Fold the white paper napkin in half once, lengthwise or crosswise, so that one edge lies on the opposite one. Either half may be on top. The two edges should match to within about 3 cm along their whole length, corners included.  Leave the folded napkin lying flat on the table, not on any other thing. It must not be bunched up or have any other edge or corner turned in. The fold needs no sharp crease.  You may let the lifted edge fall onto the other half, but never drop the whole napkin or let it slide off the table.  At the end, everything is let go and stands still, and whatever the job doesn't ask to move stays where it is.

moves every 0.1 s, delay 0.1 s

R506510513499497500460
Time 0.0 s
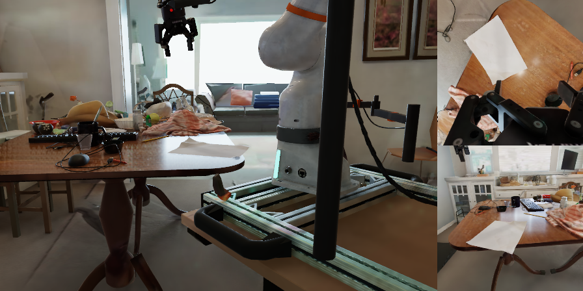C512 R467490553511597522426523437088e552406464

R513519526498495500460
R521533544496491501460
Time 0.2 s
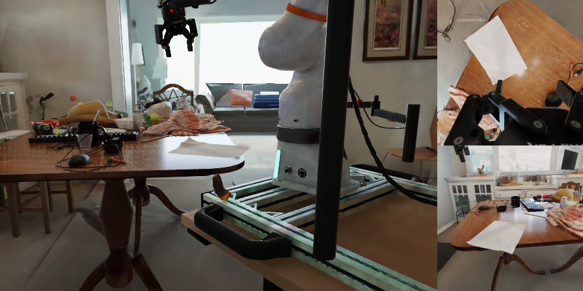C512 R468491554511597522426523437080e552406464

R528543558495489501465
R532550566495487501475
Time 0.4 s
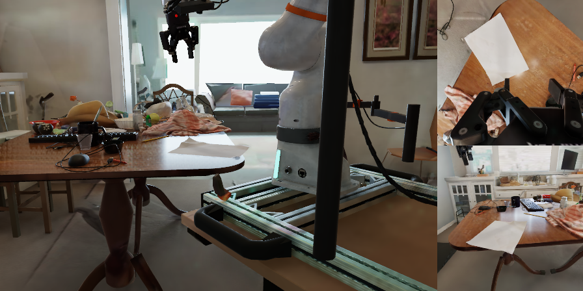C512 R471495559510597520428521433060e551406467

R532553568495486501485
R530555567495486500495
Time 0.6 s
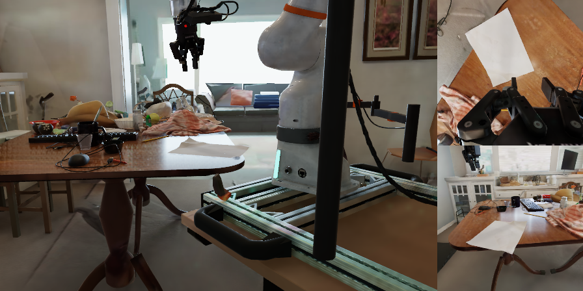C512 R476503568508598517432518429042e549405472

R528555565495485500500
R527557564495485500500
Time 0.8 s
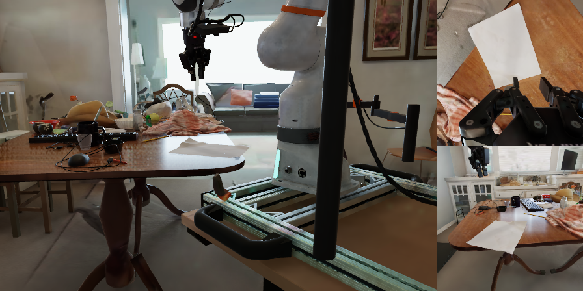C512 R481511578506599515437515424039e546405479

R525557565495485501500
R522558565494485501500
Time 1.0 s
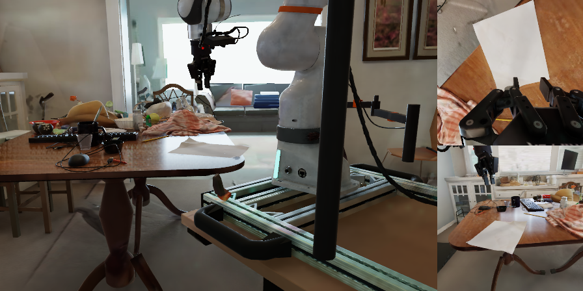C512 R486520586505599513442514419039e543406487

R520560564494486502500
R518564562494486502500
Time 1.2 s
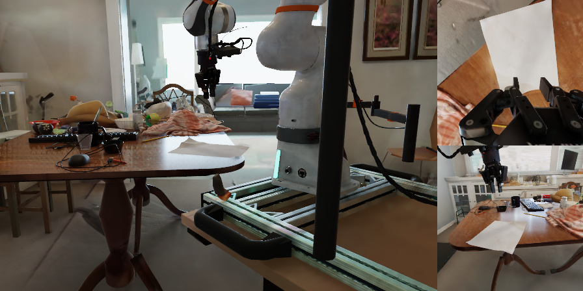C512 R490526592505599511447512416039e541407493

R516567561494486502500
R513568555494487502500
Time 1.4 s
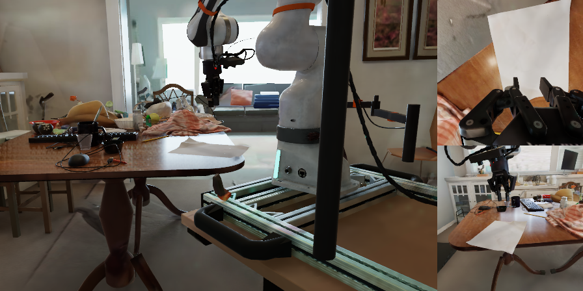C512 R494535600504600508453509412039e537410502

R511568551495487503500
R506563542496489503500
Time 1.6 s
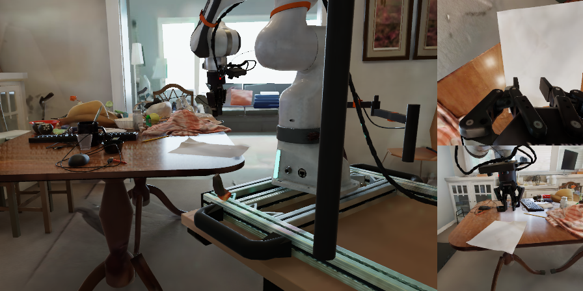C512 R498545606503600505458506409039e534415512

R503558535496490503500
R498548526498493503500
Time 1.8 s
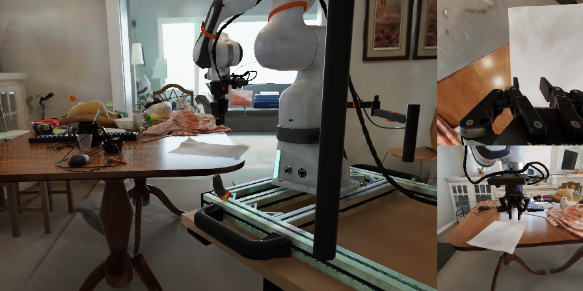C512 R500555612503600502464503407039e532420521

R495540521499496503500
R494528516500498502500
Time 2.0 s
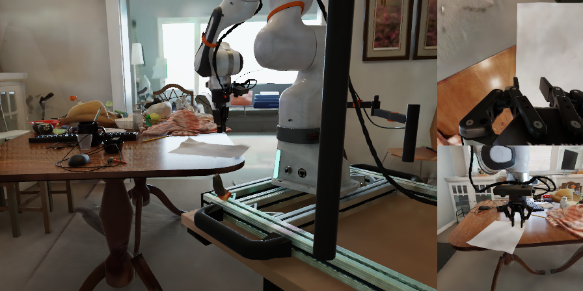C512 R502565615502600500468501405039e530426528

R493519512
R494509511
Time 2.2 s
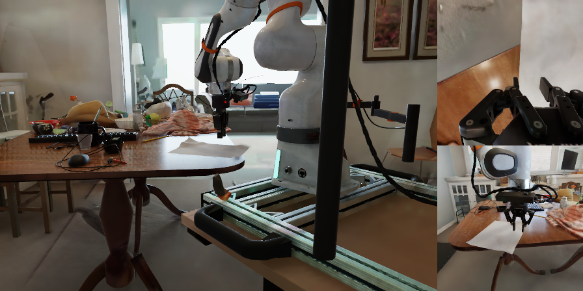C512 R502570616503600499469500405039e529429531

R494503510
R495499509
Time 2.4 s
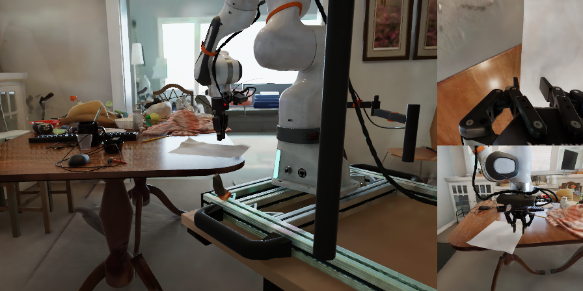C512 R501572617503600499469500405039e529430533

R496498508
R496499507
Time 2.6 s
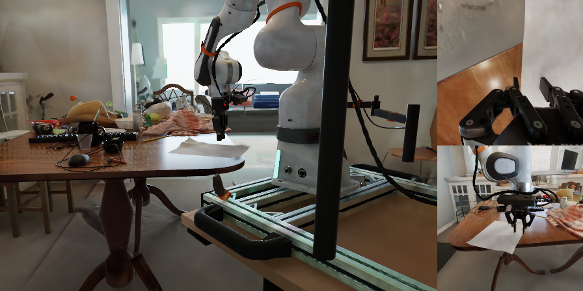C512 R501572617503600499469500405039e529430533

R496499506
R496499506
R496499506
R496499506
R496499506
R497499506
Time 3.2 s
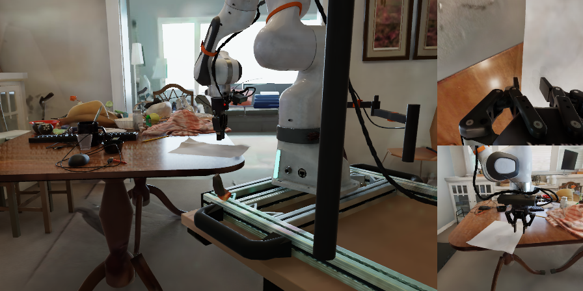C512 R501572617502600499469500405039e529430533

R498500505
R499501503
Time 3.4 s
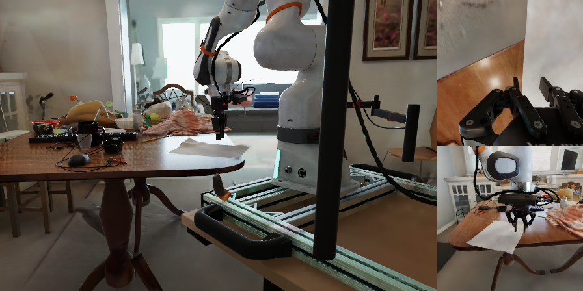C512 R500571618502600500469500405039e529430533

hold
hold
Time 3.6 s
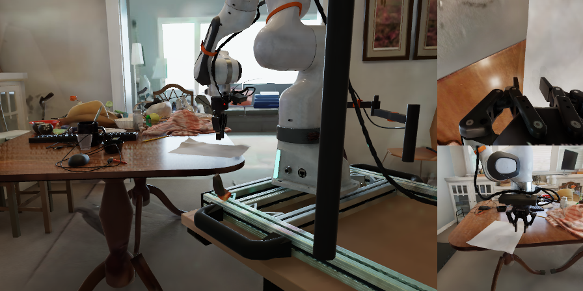C512 R500571618501600500469500405039e529431533

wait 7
R501502500
R501505499
R501508499
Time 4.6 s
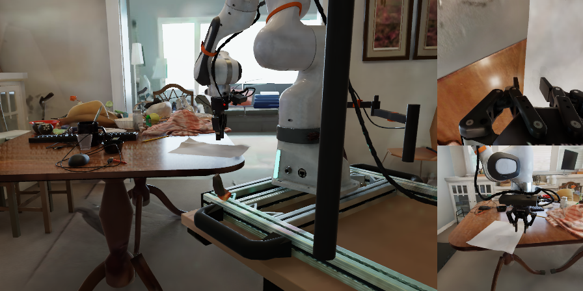C512 R500572619501600500469500405039e529431533

R501510499
R501510499
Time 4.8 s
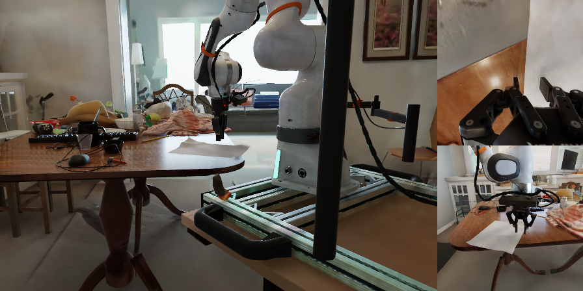C512 R500573619501600500469500405039e529431534

R501510499500501500500
R500510500
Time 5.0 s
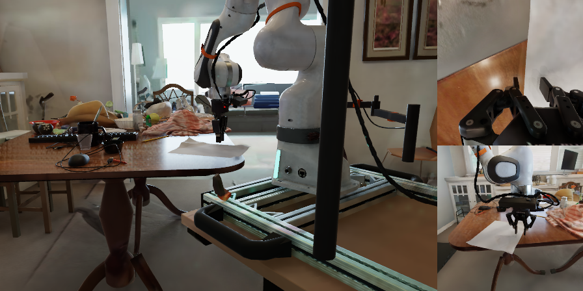C512 R500574618501600500469500405039e529432535

R500509500
R500509500
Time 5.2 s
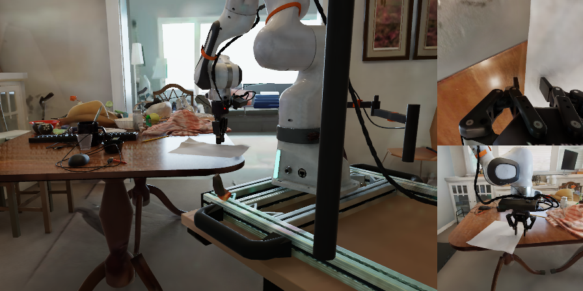C512 R500576618501600500469500405039e528433535

R500510500
R500510500
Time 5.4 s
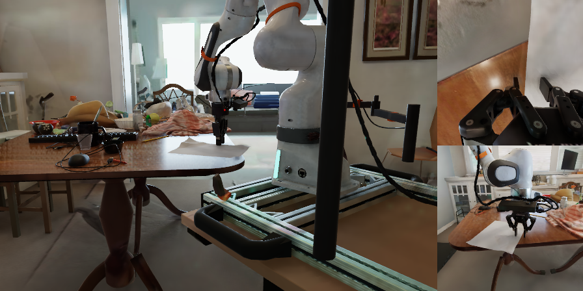C512 R500577618501600500469500405039e528433536

R500500500
hold
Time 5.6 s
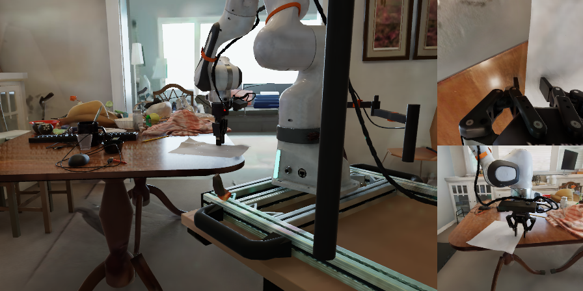C512 R500577618501600500469500405039e528434536

hold
hold
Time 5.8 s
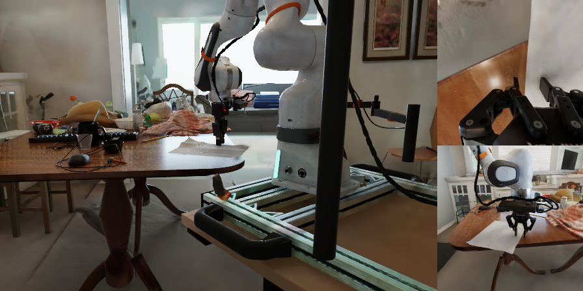C512 R500577618501600500469500405039e528434536

R500500499500500500460
R500501499500500500460
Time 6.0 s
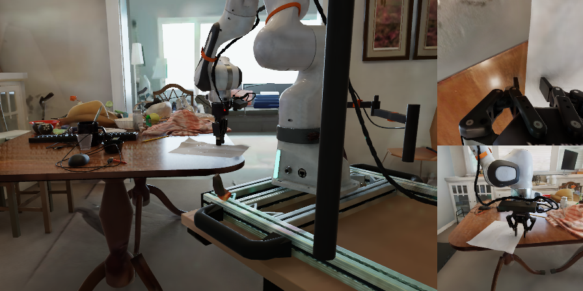C512 R500577618501600500469500405038e528434536

R501501499500500500464
R502502499500500500474
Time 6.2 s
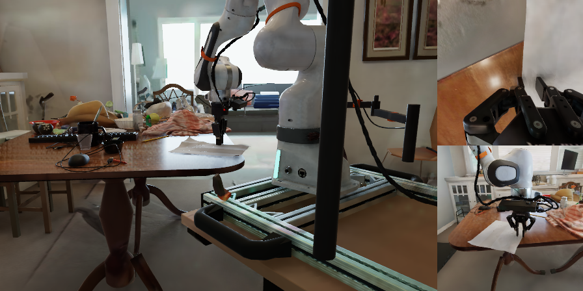C512 R500577619500600500469500405021e528434536

R503503497499500499484
R501502497499500499491
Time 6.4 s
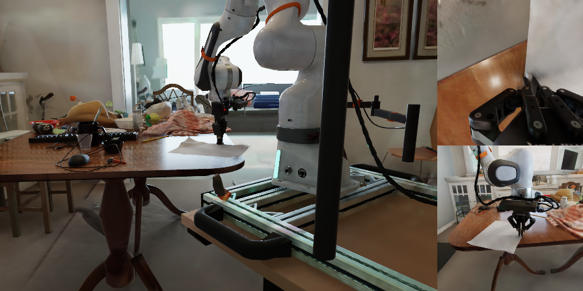C512 R500577619500600501469501405009e528434536

R501502497499500499491
R501502497499500499491
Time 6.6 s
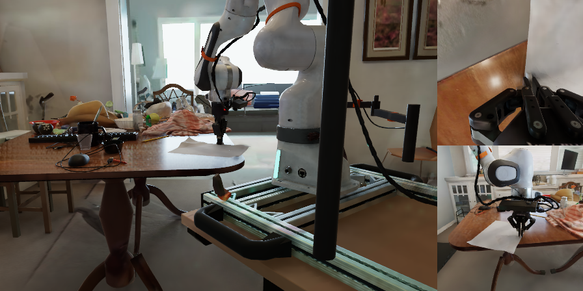C512 R500577619500600501469501405009e528434536

R501502497
R501502497
R501502497
R501502497
R501490496502500499491
R500478494504500498491
R500467492506500497491
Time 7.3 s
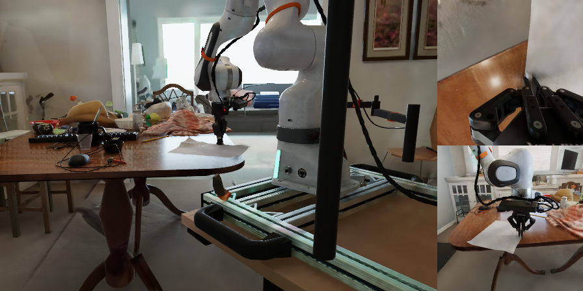C512 R500577619500600500469501405009e528433536

R500456491508500497491
R503460492507500497491
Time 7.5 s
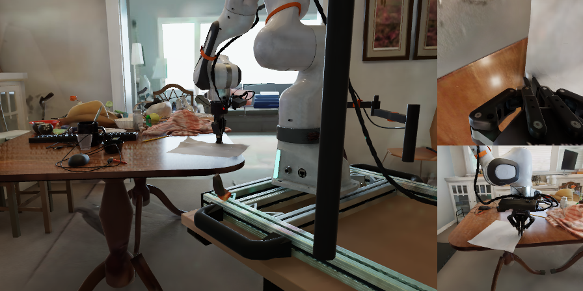C512 R499574619501600502469502405009e528432534

R505469492506500498491
R507480493504501498491
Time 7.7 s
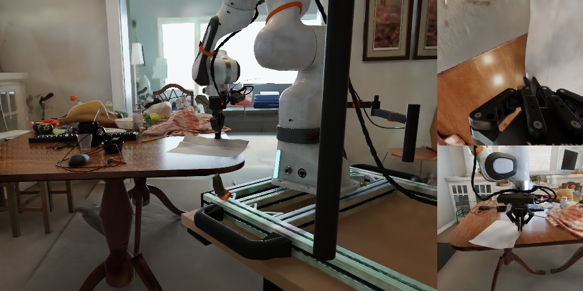C512 R498570618501600504470505405009e528429531

R508488494503501498491
R508491496503501498491
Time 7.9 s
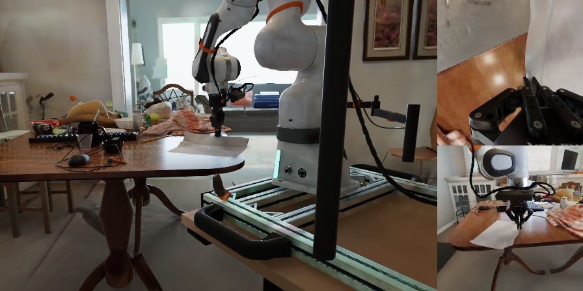C512 R498568618502600505469505405009e528428530

R507491497503501498491
R506490498503500498491
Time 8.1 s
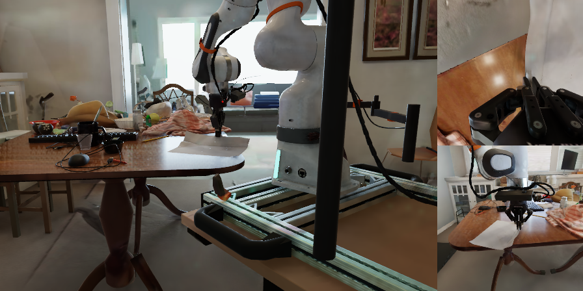C512 R499568617502600505469505405009e528428530

R505490499503500499491
R505490499503500499491
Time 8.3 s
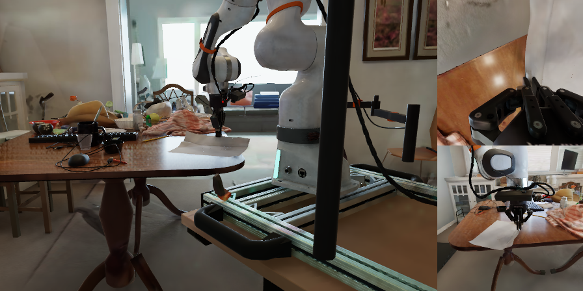C512 R499568617502600505469505405009e528428530

R505490499503500499491
R505490499503500499491
R505490499503500499491
R505490499503500499491
R504490498503501499491
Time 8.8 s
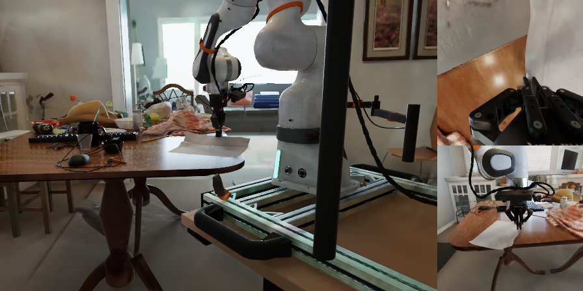C512 R499568617502600505469506405009e528427529

R503492497
R501495497
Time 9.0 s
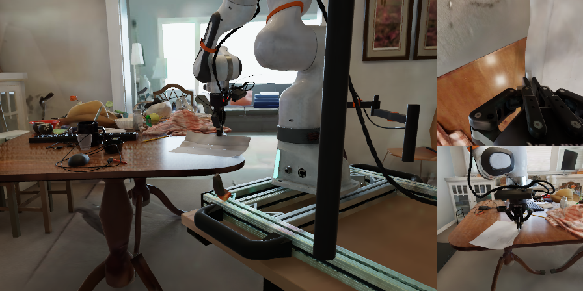C512 R500567617503600506469507405009e529427529

R500498498
hold
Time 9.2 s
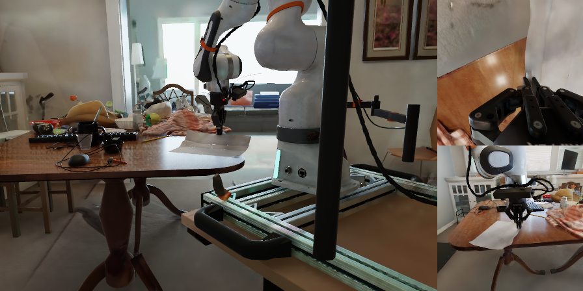C512 R500566617503600507469507405009e529426528

hold
hold
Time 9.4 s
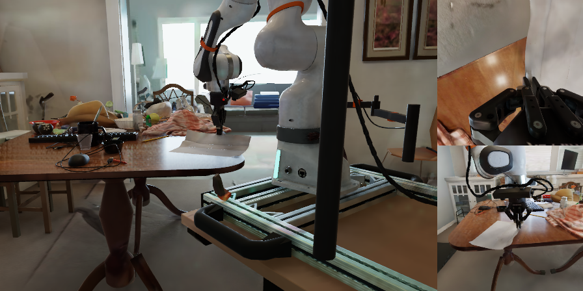C512 R500566617503600507469508405009e529426528

hold
hold
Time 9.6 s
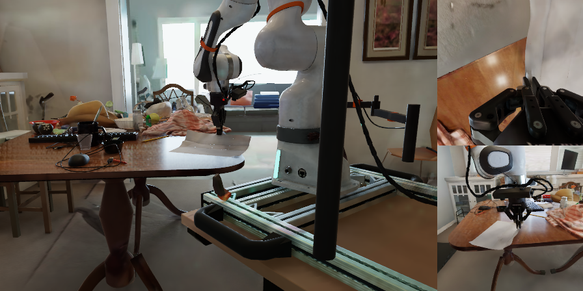C512 R500566617503600507469508405009e529426528

R496482488507500497491
R491464476513499495491
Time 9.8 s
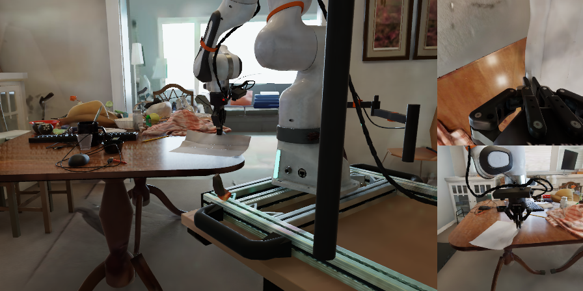C512 R500566617503600508469509405009e528425527

R484454458517499494491
R479449443517500495491
